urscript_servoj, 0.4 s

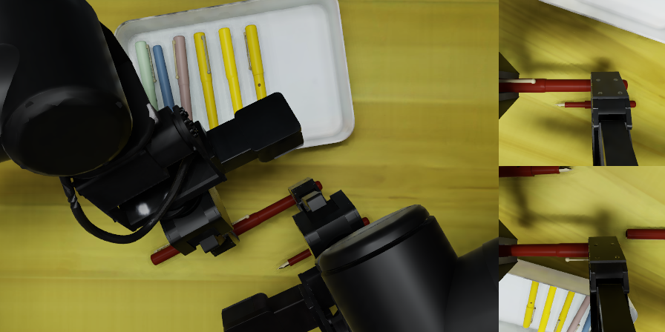R joints -91 -23 128 -135 -63 65 -33, 277 -51 81, 41 23 -88, 77 42 47, 12. L joints -77 33 -103 -103 105 66 6, 235 43 79, -39 -27 -88, -78 -41 47, 13. Camera 300 2 698, 2 2 -100, 0 -100 -2
servoj([-1.5902, -0.3961, 2.2362, -2.3646, -1.0938, 1.1336, -0.5784]) # right
rq_move(227) # right
servoj([-1.3417, 0.5733, -1.7975, -1.7967, 1.8367, 1.1437, 0.1072]) # left
rq_move(224) # left

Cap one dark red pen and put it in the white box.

servoj([-1.5938, -0.3979, 2.2297, -2.3708, -1.1116, 1.1511, -0.5826]) # right
rq_move(178) # right
servoj([-1.3420, 0.5673, -1.7969, -1.7895, 1.8409, 1.1495, 0.1107]) # left
rq_move(255) # left
